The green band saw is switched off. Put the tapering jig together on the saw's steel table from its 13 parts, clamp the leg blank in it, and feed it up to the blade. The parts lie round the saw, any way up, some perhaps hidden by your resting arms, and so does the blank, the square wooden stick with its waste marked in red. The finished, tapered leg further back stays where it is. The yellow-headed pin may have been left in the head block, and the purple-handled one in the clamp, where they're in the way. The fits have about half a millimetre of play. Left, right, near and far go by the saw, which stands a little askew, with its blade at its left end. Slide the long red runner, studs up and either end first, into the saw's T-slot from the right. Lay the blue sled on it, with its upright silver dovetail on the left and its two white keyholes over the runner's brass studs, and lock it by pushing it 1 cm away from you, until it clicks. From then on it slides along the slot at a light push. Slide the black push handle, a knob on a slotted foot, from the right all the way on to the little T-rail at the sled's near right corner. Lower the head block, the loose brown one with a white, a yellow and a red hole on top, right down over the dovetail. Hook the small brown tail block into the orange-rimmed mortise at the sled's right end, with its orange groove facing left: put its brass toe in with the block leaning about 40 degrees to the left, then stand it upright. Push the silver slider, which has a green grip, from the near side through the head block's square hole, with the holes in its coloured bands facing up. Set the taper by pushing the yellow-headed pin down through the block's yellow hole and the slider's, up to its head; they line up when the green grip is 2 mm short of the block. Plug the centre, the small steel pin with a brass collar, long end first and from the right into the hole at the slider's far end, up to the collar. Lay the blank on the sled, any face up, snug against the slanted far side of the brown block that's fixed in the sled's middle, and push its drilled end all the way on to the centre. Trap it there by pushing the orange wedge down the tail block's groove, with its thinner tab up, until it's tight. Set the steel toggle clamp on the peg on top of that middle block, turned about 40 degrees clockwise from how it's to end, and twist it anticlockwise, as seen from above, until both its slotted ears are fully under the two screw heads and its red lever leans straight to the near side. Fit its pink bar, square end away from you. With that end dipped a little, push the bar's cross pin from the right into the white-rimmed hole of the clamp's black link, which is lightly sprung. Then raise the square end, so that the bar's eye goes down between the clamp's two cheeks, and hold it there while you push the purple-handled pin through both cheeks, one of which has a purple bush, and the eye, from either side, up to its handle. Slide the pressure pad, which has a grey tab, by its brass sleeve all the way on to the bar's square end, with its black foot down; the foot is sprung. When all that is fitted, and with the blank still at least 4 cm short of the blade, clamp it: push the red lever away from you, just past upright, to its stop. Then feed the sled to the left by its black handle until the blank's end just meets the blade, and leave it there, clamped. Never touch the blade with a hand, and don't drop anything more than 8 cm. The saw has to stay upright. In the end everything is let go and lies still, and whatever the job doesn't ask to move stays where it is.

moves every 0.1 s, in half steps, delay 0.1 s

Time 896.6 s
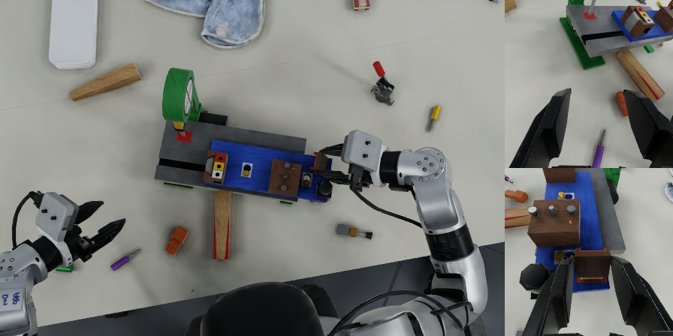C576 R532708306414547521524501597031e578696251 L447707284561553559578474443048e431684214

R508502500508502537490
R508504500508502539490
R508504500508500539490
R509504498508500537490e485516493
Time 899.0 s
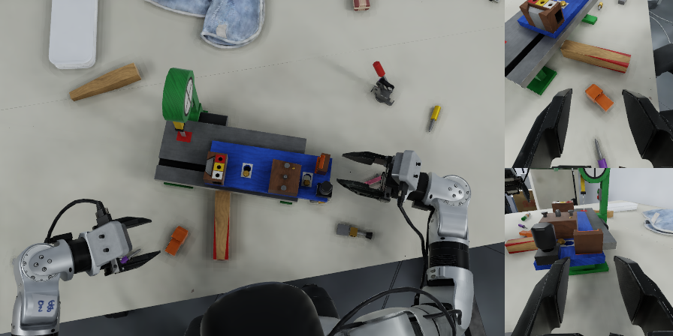C576 R545711304405508531531510594039e577700245 L465712272575562524521512403043e431685214

R574454519471532500500 L462552461504546571493e484440507
R548464515483522502500 L427548469497530575490
R519474508495510505500 L409542477493520576493
R503482505503502505500 L385528484490506580494
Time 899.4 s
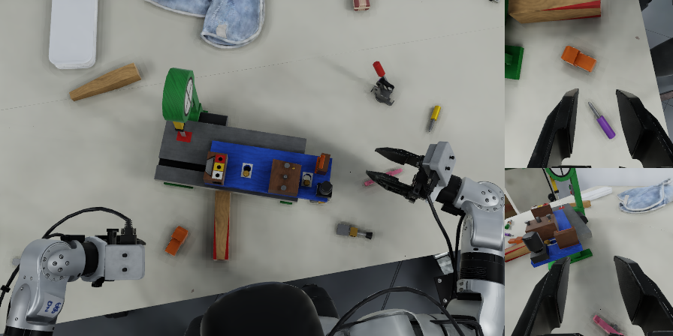C576 R554707306411515543545521587039e583694241 L454719266543590510493514401031e429675215

R502486500e506488499 L372518487490498582500e498434508
R500486500e508488500 L363510489492492580500e503440507
R500488500 L364506492495490577500
R500492500 L395520491495494558500
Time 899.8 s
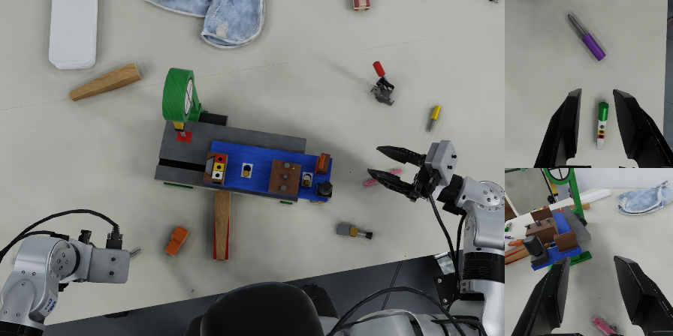C576 R554706306411514543545521587039e583693241 L431721264495600504489504401028e429667217

R502494500 L422528491494498546500
R500494500 L455524492494500525500
L475512492497500512500
L489504495
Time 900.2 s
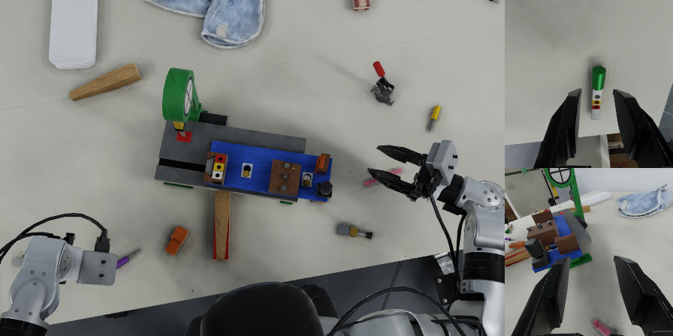C576 R554705306411512543545521587039e583693241 L422725263476597502488500401028e429668217

L496502499
L498498502
hold
hold
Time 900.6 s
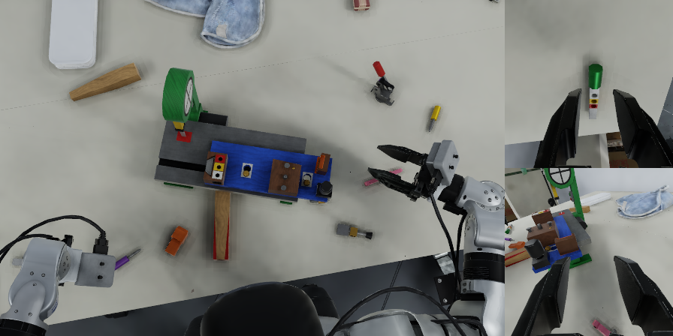C576 R554705306411513543545521587039e583693241 L421725263476597502488499401028e429667217

hold
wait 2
L496512501500498502500
L493522503
L489528502499498506500
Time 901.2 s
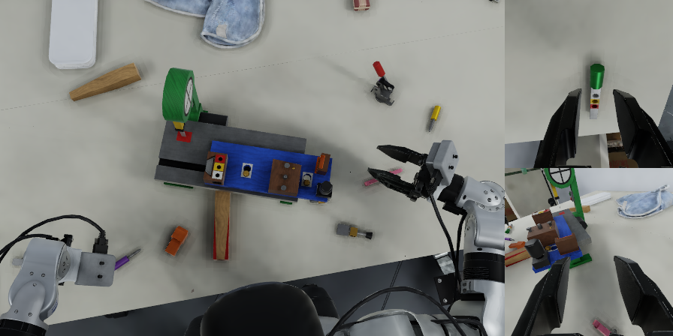C576 R554705306411513543545521587039e584693241 L422726264476597504489501401028e429668217

L490520498497500505500
L492516498
L492516498
L497516497
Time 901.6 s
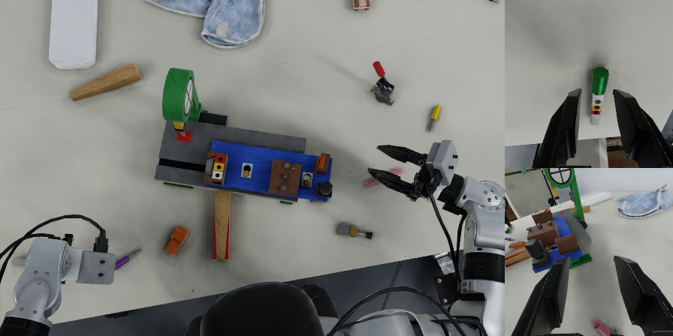C576 R554705306411513543545521587039e584693241 L420729264474597502490500401028e428671218

L496516499e499500506
L496516499e501500506
L497518497
L497512495498500500472
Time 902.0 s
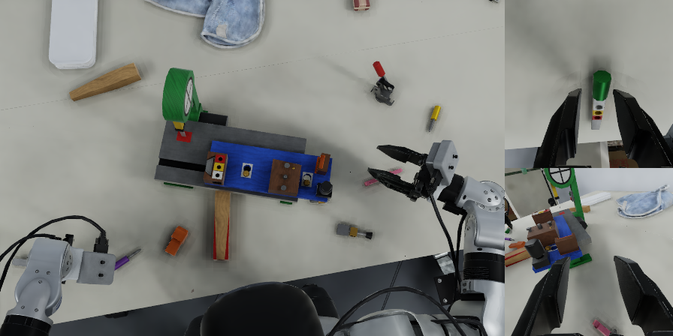C576 R554705306411513543545521587039e584693241 L419732264474597503489500401028e428672218

L500508498498500500472
L500502500500502502486
L500502500500502502486
L500502498500502500486
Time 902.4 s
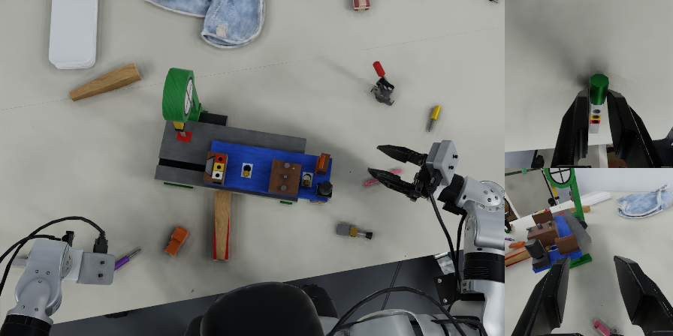C576 R554705306411513543545521587039e584693241 L419732264474597502490500401014e428672218

hold
hold
hold
hold
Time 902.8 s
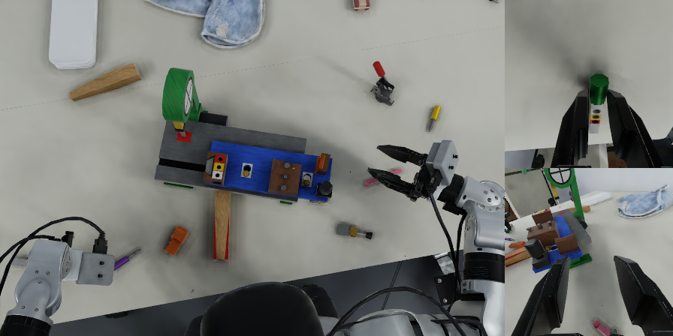C576 R554705306411513543545521587039e584693241 L419732264474596503489500401014e428672218

hold
L502494498
L500484500
L502476500
L499470504
L525462518503510495490
